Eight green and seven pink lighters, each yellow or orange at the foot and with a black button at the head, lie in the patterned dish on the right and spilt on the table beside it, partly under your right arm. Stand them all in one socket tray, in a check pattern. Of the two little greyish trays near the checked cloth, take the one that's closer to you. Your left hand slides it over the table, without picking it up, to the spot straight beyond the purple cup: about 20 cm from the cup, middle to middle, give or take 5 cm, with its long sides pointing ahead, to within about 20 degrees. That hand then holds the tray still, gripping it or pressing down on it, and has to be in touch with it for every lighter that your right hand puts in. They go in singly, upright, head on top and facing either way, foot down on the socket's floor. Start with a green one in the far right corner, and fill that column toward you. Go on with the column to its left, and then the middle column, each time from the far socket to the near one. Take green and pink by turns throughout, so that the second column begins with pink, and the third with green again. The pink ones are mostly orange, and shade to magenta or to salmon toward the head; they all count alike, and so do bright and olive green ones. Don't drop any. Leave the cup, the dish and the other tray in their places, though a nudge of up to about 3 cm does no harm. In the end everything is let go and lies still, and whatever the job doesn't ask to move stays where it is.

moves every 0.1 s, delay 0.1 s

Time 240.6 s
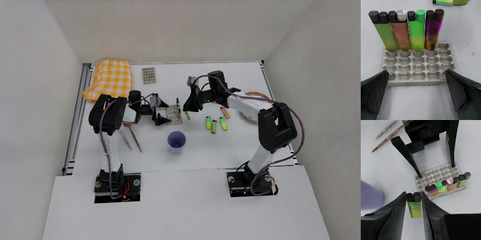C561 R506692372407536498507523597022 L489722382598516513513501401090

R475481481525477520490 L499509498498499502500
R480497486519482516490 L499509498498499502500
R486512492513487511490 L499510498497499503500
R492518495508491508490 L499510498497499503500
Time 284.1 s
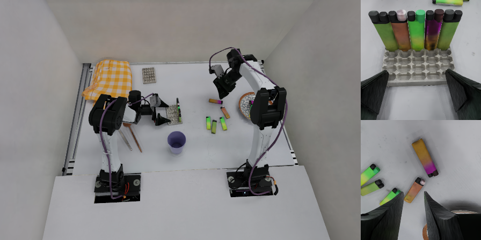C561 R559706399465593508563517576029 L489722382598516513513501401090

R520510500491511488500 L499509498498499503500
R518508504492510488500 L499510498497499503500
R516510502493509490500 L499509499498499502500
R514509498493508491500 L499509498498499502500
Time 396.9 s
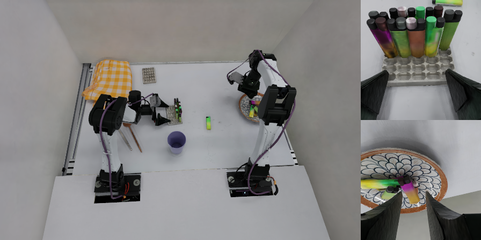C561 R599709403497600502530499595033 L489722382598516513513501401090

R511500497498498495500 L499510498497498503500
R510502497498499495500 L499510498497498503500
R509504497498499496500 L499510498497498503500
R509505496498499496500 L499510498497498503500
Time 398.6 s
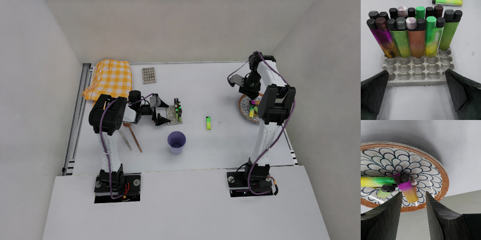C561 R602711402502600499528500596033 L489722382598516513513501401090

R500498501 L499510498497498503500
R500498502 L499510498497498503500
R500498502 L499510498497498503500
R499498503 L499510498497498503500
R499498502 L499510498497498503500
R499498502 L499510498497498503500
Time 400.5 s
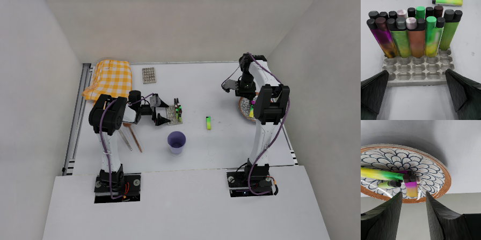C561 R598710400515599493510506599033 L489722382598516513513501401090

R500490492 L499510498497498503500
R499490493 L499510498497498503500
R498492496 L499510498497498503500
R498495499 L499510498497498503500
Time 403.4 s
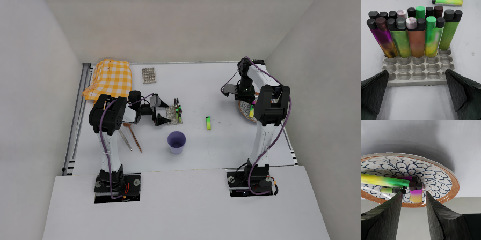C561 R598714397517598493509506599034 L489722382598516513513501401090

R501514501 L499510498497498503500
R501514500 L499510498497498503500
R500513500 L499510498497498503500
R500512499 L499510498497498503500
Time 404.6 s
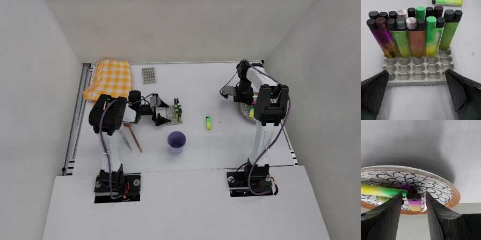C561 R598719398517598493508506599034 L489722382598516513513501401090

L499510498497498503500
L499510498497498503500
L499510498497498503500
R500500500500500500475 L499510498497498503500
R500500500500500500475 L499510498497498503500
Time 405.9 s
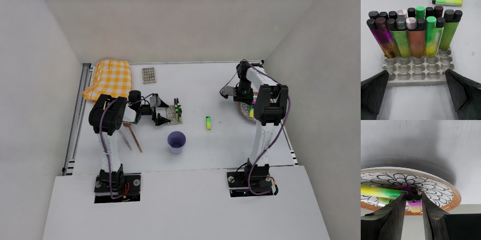C561 R598719397517598492508507599021 L489722382598516513513501401090

R500453502 L499510498497498503500
R500451500 L499510498497498503500
R500463496 L499510498497498503500
R500475493 L499510498497498503500
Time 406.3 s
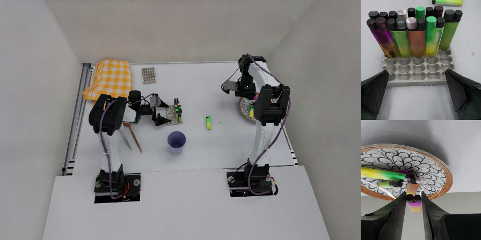C561 R598709399517598494508505600021 L489722382598516513513501401090

R500485493 L499510498497498503500
R500487496 L499510498497498503500
R500487499 L499510498497498503500
R500487500 L499510498497498503500
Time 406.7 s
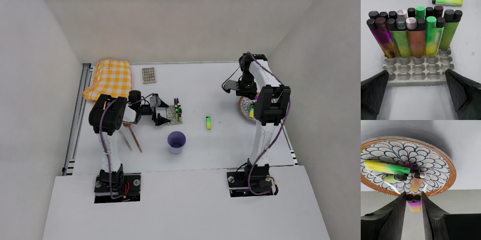C561 R598707398517598491508508599021 L489722382598516513513501401090

R500488501 L499510498497498503500
R500490501 L499510498497498503500
R500491501 L499510498497498503500
R500493501 L499510498497498503500
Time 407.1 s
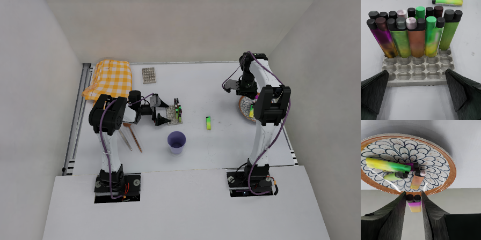C561 R598706398517598491508508599021 L489722382598516513513501401090

R500493501 L499510498497498503500
R500495501 L499510498497498503500
R500497501 L499510498497498503500
L499510498497498503500
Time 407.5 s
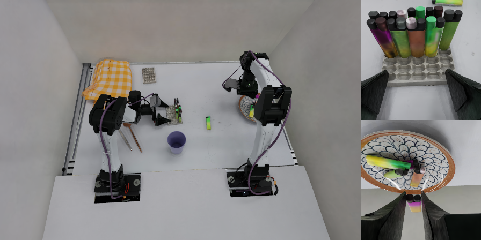C561 R598704398517598492508506599021 L489722382598516513513501401090

L499510498497498503500
R500502500 L499510498497498503500
R500502500 L499510498497498503500
L499510498497498503500
L499510498497498503500
L499510498497498503500
L499510498497498503500
L499510498497498503500
L499510498497498503500
L499510498497498503500
L499510498497498503500
R483489496505501506490 L499510498497498503500
R466477493510503512490 L499510498497498503500
R451465489514504518490 L499510498497498503500
R439457488517504522490 L499510498497498503500
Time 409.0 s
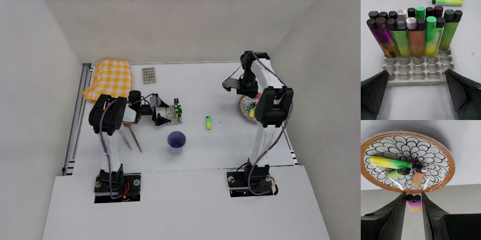C561 R595701396513599496509503600021 L489722382598516513513501401090

R434459488516504525490 L498510498497498503500
R433466487513503527490 L499510498497498503500
R437477489509503527490 L499510498497498503500
R440485489506502526490 L499510498497498503500
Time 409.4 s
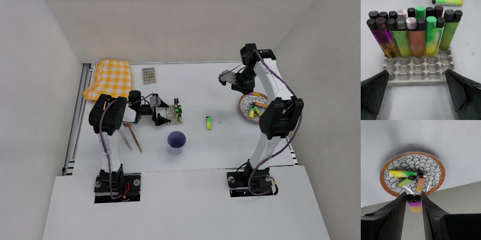C561 R579685391492599513511488599021 L489722382598516513513501401090

R444489491504501524490 L499510498497498503500
R444491492504500523490 L499510498497498503500
R443490492504500523490 L499510498497498503500
R443491492504499523490 L499510498497498503500
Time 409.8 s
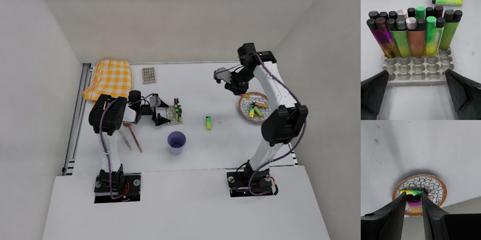C561 R566681387473595518514486598021 L489722382598516513513501401090

R442490492503499524490 L499510498497498503500
R441491493503498524490 L499510498497498503500
R442492494503497524490 L499510498497498503500
R441492493502496524490 L499510498497498503500
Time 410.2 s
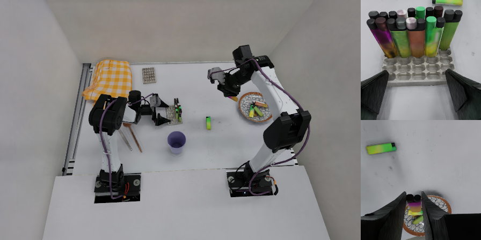C561 R553678383457588519514485598021 L489722382598516513513501401090

R441490493501495524490 L499510498497498503500
R442488493501495524490 L499510498497498503500
R441488492500493524490 L499510498497498503500
R440489491500493524490 L499510498497498503500
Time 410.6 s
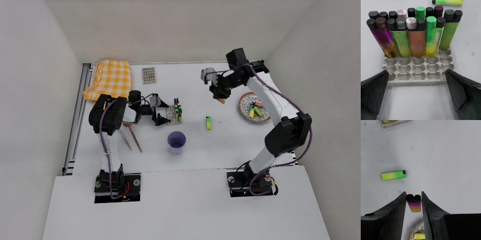C561 R539677379441579518513487598021 L489722382598516513513501401090

R442489492499492523490 L499510498497498503500
R441489490499491523490 L499510498497498503500
R441488490498490524490 L499510498497498503500
R444490490498490523490 L499510498497498503500
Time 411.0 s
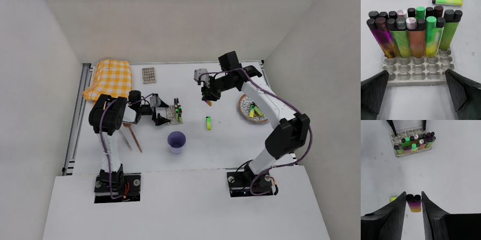C561 R525675376428568513508490599021 L489722382598516513513501401090

R443489489497489523490 L499510498497498503500
R442490488497487522490 L499510498497498503500
R444491488496487521490 L499510498497498503500
R442495487495485520490 L499510498497498503500
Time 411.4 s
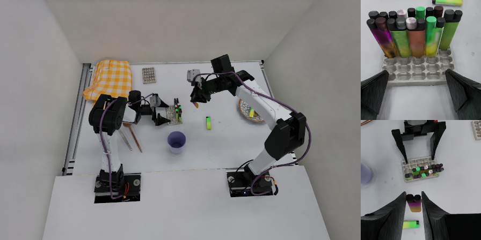C561 R512673373417555505501492600021 L489722382598516513513501401090

R442501488493485519490 L499510498497498503500
R445504488492485517490 L499509498497498503500
R456514490493488512490 L499510498497498503500
R466522493495492508490 L499510498497498503500
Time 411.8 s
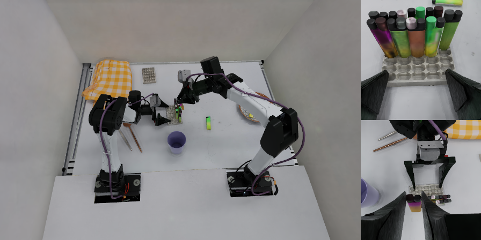C561 R498672369410543493491495599021 L489722382598516513513501401090

R478531496497495505490 L499510498497498503500
R484538497497496504490 L499510498497498503500
R488541499498497503490 L499510498497498503500
R490541500498497503490 L499510498497498503500
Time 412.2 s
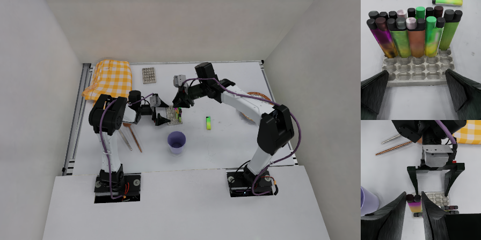C561 R494679368409540490488497599021 L489722382598516513513501401090

R492538500499497504490 L499510498497498503500
R493535501499497504490 L499510498497498503500
R493526501499497504490 L499510498497498503500
R495522502499497504490 L499510498497498503500
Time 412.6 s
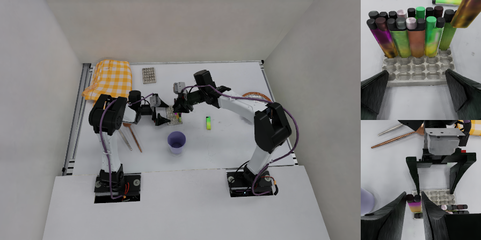C561 R494690368409541490488498599021 L489722382598516513513501401090

R497519501499497504490 L499510498497498503500
R499520500499497504490 L499510498497498503500
R499520499498497503490 L499510498497498503500
R499519500498497503490 L499510498497498503500
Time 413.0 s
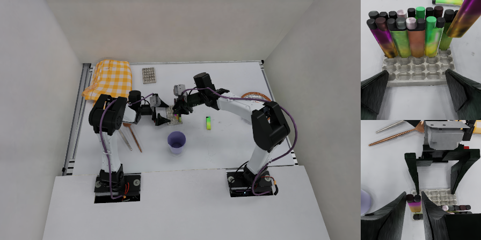C561 R494693368409540490488497599021 L489722382598516513513501401090

R498518500499496503490 L499510498497498503500
R498518500499496503490 L499510498497498503500
R498517499499496503490 L499510498497498503500
R498516498498496503490 L499510498497498503500
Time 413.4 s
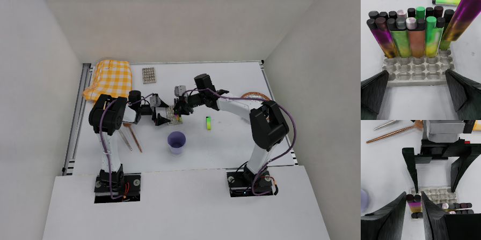C561 R495696369409539490488497599021 L489722382598516513513501401090

R498515498498496503490 L499510498497498503500
R497514498498497502490 L499510498497498503500
R497513497498497502490 L499510498497498503500
R497512497498497502490 L499510498497498503500
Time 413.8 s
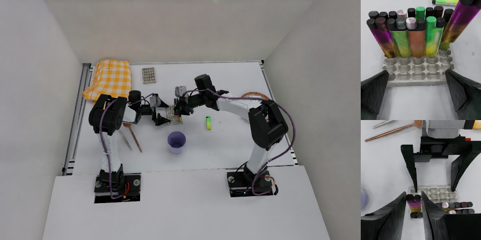C561 R495697369409539490488497599021 L489722382598516513513501401090

R498512498499497502490 L499510498497498503500
R498511498499497502490 L499510498497498503500
R497512497498497502490 L499510498497498503500
R498510497498497502490 L499510498497498503500
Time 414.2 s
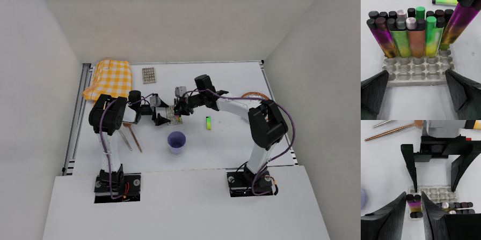C561 R495698369408539489487497599021 L489722382598516513513501401090

R498506498 L499510498497498503500
L499510498497498503500
R499497500 L499510498497498503500
R500498500 L499510498497498503500
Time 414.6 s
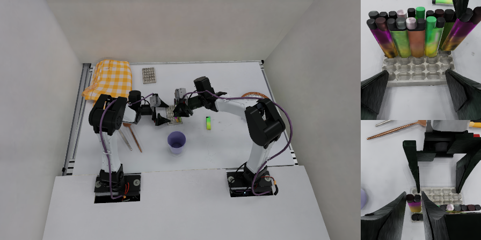C561 R495700369408537486485499599021 L489722382598516513513501401090

L499510498497498503500
L499510498497498503500
L499510498497498503500
R501502500 L499510498497498503500
R502503501 L499510498497498503500
R502505501 L499510498497498503500
R503506501 L499510498497498503500
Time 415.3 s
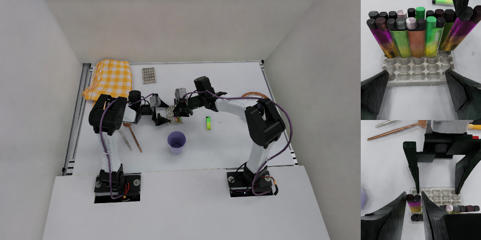C561 R495700369408537486484498599021 L489722382598516513513501401090

R502508500 L499510498497498503500
R502509500 L499510498497498503500
R501509500 L499510498497498503500
R500508500 L499510498497498503500
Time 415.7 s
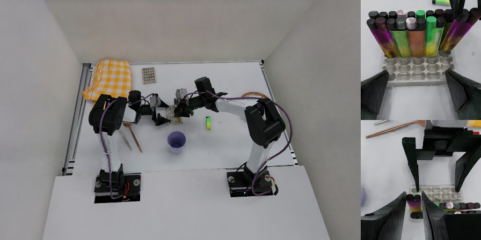C561 R495701369408537487485498599021 L489722382598516513513501401090

R500507501 L499510498497498503500
R499507501 L499510498497498503500
R499507500 L499510498497498503500
R498507500 L499510498497498503500
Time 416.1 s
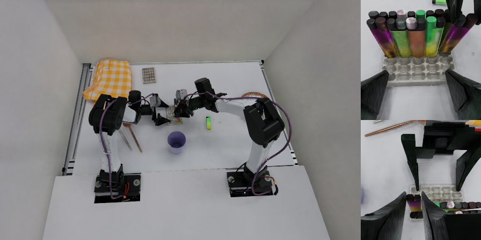C561 R495703369408537487485498599021 L489722382598516513513501401090

R498506500 L499510498497498503500
R498506500 L499510498497498503500
R499506500 L499510498497498503500
R500505500 L499510498497498503500
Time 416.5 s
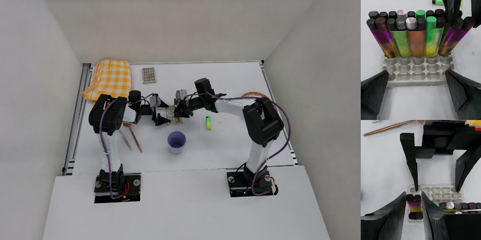C561 R495703369408536487485497599021 L489722382598516513513501401090

R500505500 L499510498497498503500
R500505499 L499509498497498503500
R500505500 L499510498497498503500
R500505500 L499510498497498503500
R500504499 L499510498497498503500
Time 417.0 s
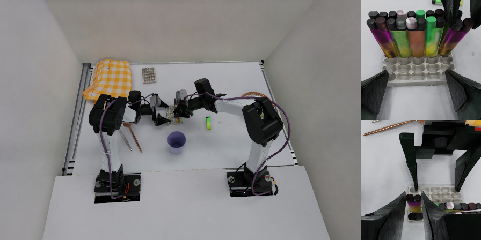C561 R495704370408536486484497599021 L489722382598516513513501401090

R500503500 L499510498497498503500
L499510498497498503500
L499510498497498503500
L499510498497498503500
R501501500500501499514 L499510498497498503500
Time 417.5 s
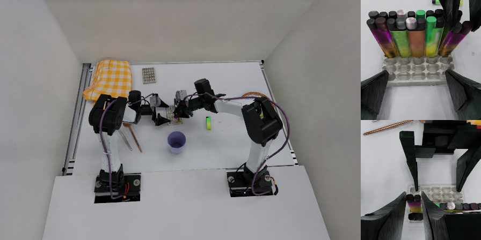C561 R495704369408536486484498599021 L489722382598516513513501401090

R501500500 L499509498497498503500
L499510498497498503500
R500499500499501500493 L499510498497498503500
R501498500499500500493 L499510498497498503500
